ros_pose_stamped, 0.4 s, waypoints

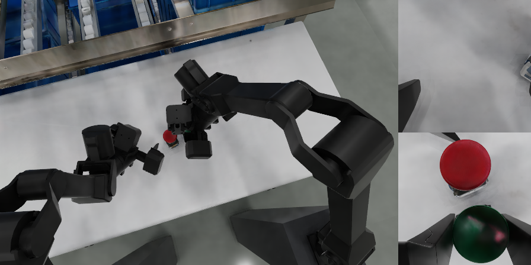R 359 -31 80, 5 37 -93, 98 -20 -3, 33. L 381 96 43, 52 -47 -72, -66 -75 1, 86. Camera 148 4 746, 28 -9 -95, -28 -96 1
right_pose: {position: {x: 0.3585, y: -0.0313, z: 0.0797}, orientation: {x: -0.762, y: -0.619, z: -0.138, w: 0.132}}
right_gripper: {position: 0.0327}
left_pose: {position: {x: 0.3813, y: 0.0964, z: 0.0426}, orientation: {x: 0.868, y: -0.324, z: 0.349, w: 0.139}}
left_gripper: {position: 0.0860}

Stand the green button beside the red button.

right_pose: {position: {x: 0.3578, y: -0.0251, z: 0.0760}, orientation: {x: -0.760, y: -0.621, z: -0.140, w: 0.133}}
right_gripper: {position: 0.0000}
left_pose: {position: {x: 0.3813, y: 0.0964, z: 0.0425}, orientation: {x: 0.868, y: -0.325, z: 0.349, w: 0.139}}
